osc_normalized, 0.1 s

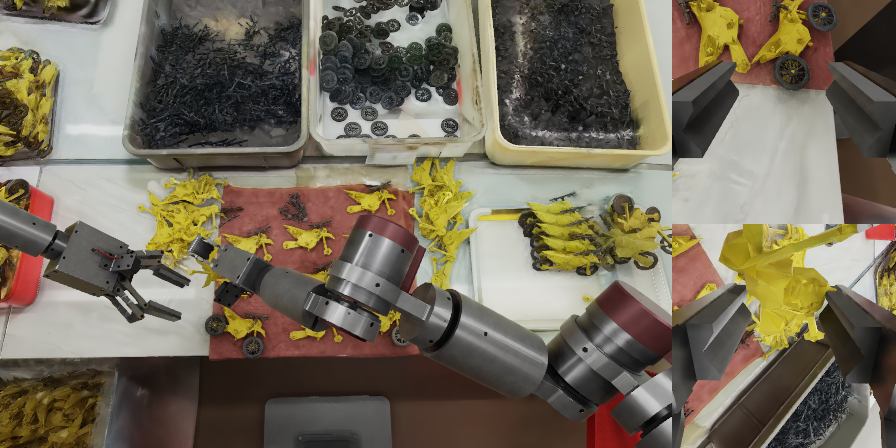R 443 168 173, 36 60 -71, 31 64 70, 40. L 385 241 95, -27 -58 -77, -95 4 30, 51. Camera 282 -30 820, 31 -1 -95, -2 -100 0

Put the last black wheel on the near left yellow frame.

[-0.044, -0.003, -0.066, -0.096, -0.118, 0.144, 0.31, 0.000, 0.000, 0.000, 0.000, 0.000, 0.000, -0.26]
